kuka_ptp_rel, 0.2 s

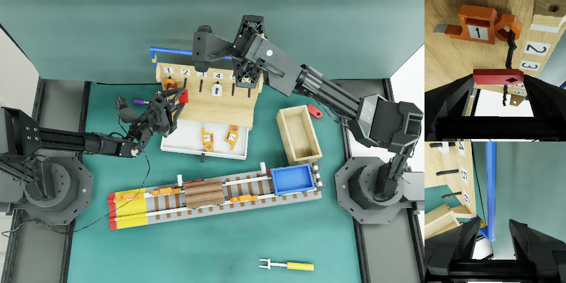R joints -21 19 -40 -31 98 -24, 263 -72 342, 51 -6 -86, 86 -10 51, 34. L joints 17 2 50 -49 -51 -67, 232 98 180, 78 -60 -17, 20 -2 98, 57. Camera -198 26 1035, 33 -2 -94, -1 -100 1

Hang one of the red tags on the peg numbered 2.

R: GRIP(33.9)
L: PTP_REL {A1 1.08, A2 0.43, A3 -0.23, A4 1.41, A5 0.40, A6 -0.82}
L: GRIP(16.2)
